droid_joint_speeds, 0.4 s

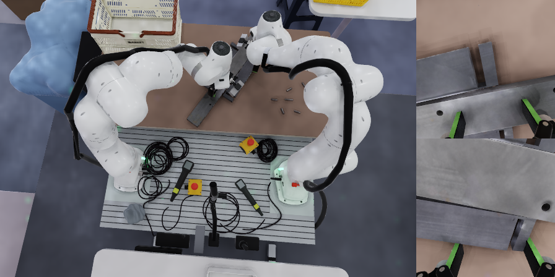R joints 14 18 8 -119 -6 135 -46, 539 -197 7, -1 -1 -100, 96 -27 0, 88. L joints -46 14 -1 -125 0 139 76, 382 -2 15, 0 0 -100, -86 51 1, 88. Camera -184 13 1182, 25 1 -97, 7 -100 1

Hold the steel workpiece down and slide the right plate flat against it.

[0.02, 0.01, 0.01, 0.02, 0.00, -0.01, 0.03, 0.00, 0.00, 0.00, 0.00, 0.00, 0.00, 0.00, 0.00, 0.00]
